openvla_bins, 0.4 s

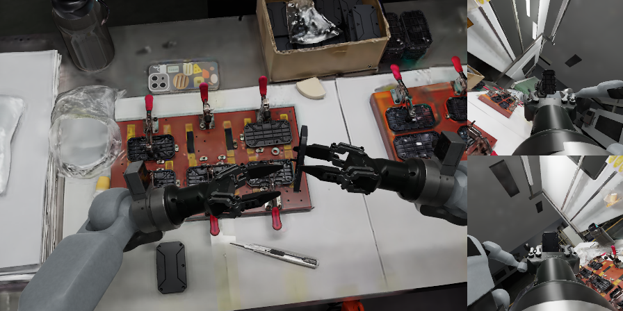R 108 4 844, -96 -18 -19, -8 -50 86, 57. L 70 39 871, 93 -25 -27, -12 49 -87, 78. Camera 1063, 0 -43 -90

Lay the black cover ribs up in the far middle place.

128 128 128 128 128 128 103 142 125 124 128 127 128 101
